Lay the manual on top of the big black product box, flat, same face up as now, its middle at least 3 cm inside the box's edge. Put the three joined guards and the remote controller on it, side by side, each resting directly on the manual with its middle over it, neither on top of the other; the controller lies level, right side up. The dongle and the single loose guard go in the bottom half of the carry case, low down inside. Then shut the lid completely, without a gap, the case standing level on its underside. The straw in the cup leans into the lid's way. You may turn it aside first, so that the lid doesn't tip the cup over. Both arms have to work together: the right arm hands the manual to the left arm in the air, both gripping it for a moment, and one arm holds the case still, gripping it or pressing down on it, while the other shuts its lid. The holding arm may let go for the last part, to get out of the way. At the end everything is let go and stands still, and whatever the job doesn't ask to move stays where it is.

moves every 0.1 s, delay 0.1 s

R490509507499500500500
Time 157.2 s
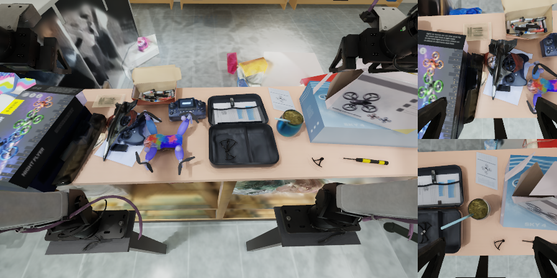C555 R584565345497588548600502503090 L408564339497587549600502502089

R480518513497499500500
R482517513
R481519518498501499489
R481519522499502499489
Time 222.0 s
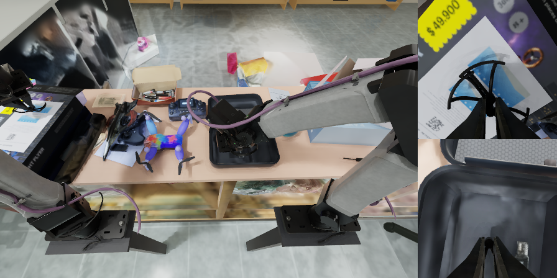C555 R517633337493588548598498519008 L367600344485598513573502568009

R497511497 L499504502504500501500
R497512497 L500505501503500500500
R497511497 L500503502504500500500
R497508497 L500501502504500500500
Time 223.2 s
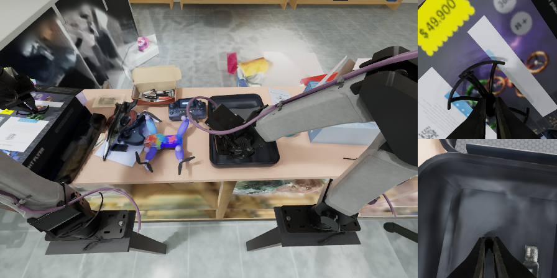C555 R516637336492588548598498520008 L367603344484598515573502569009

hold
hold
hold
hold
R501500499500500500516 L500499500500500500517
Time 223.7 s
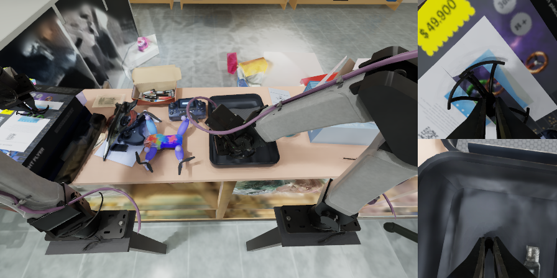C555 R516637336492588547598498520008 L367602344484597516573501569009

R501500499500500500516 L500499500500500500517
R500500500500500500510 L500499499500500500511
hold
hold
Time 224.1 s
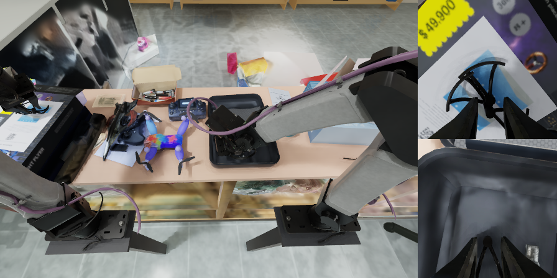C555 R517637336492588547598498520024 L367602344484597516573500569025

hold
R499486501 L500486499
R499474501 L500473500
R499456501 L505458502500502500500
R498441503 L510451503500504500500
R511444508498501501494 L522467503498511499500
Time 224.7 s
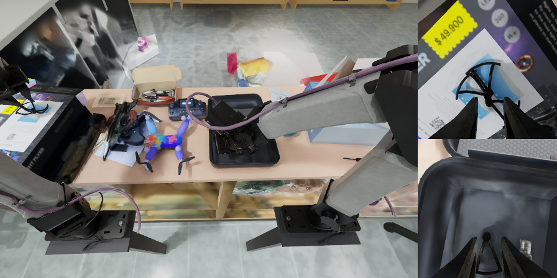C555 R516631336492588547598498520024 L366594346482597519573500569025

R526457510494501498494 L531485502496517497500
R532475508492502496500 L532498502495518497500
R538482510490502495492 L532498504497520498506
R537482511489500496492 L532497506499521499506
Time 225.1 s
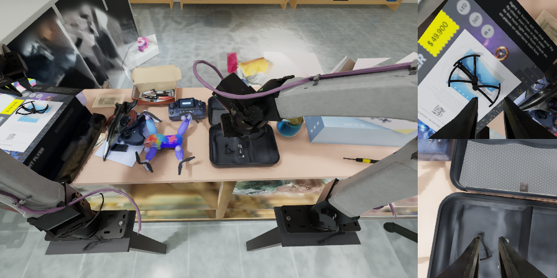C555 R521619341492589545598499518017 L373588347486597519581500559026

R532480511491500498495 L531497506499520499500
R533478514492500499495 L533499507499521499500
R534478512491499499500 L533500508499522499500
R530479510491499500500 L531501506499520499500
